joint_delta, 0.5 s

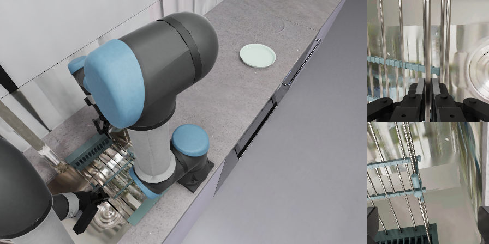R joints -192 -93 133 -104 -92 0, 286 -235 89, -42 5 -91, -20 -98 4, 85. L joints -254 -56 159 -223 -100 106, 184 -21 -11, -4 -53 -85, 4 85 -53, 5. Camera -211 6 856, 35 -45 -82, -79 -61 0

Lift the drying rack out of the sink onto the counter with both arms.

R535565570436495447500 L500500500500500500495
